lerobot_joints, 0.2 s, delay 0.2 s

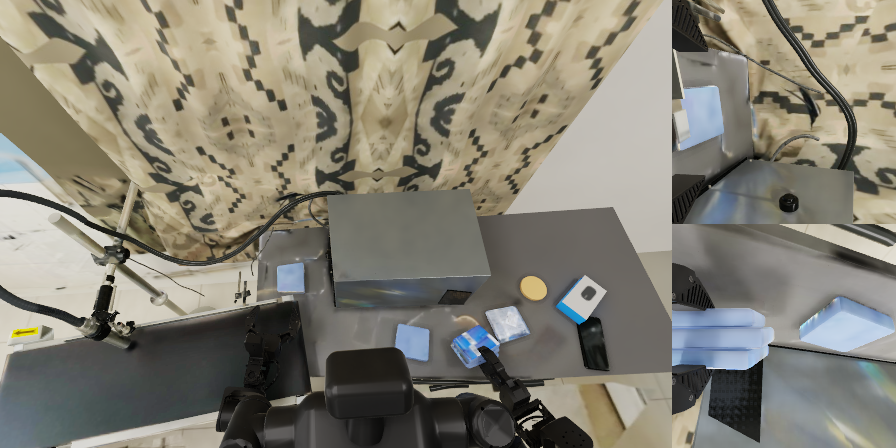R joints 77 -20 -44 -115 61 -40 -16, 176 -406 87, 86 26 -44, 42 13 90, 46. L joints 48 14 9 -142 14 14 -4, 368 228 145, 95 -16 -28, -16 -99 0, 108. Camera 6 36 1298, 49 -1 -87, -7 -100 -2
{"right_j1.pos": 77.2, "right_j2.pos": -19.9, "right_j3.pos": -44.2, "right_j4.pos": -114.7, "right_j5.pos": 61.4, "right_j6.pos": -40.4, "right_j7.pos": -16.0, "right_grip.pos": 43, "left_j1.pos": 48.4, "left_j2.pos": 13.8, "left_j3.pos": 8.9, "left_j4.pos": -142.2, "left_j5.pos": 13.7, "left_j6.pos": 14.4, "left_j7.pos": -3.7, "left_grip.pos": 100}

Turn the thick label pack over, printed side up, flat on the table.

{"right_j1.pos": 73.7, "right_j2.pos": -22.8, "right_j3.pos": -41.2, "right_j4.pos": -110.8, "right_j5.pos": 62.2, "right_j6.pos": -38.9, "right_j7.pos": -17.0, "right_grip.pos": 33, "left_j1.pos": 48.4, "left_j2.pos": 13.8, "left_j3.pos": 8.9, "left_j4.pos": -142.2, "left_j5.pos": 13.7, "left_j6.pos": 14.4, "left_j7.pos": -3.7, "left_grip.pos": 100}
